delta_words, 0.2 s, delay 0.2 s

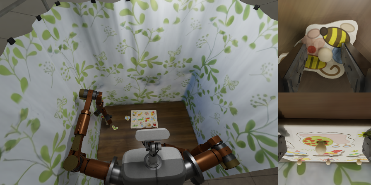R 75 1274 535, -2 71 71, -100 0 -3, 66. L -364 1277 607, 0 100 0, 59 0 -80, 27. Camera 1298, -2 78 62, 100 2 0

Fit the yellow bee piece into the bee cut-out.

R down 2 near 2 tipnear 1 cw 1 close 1 L down 2 tipaway 0 close 27
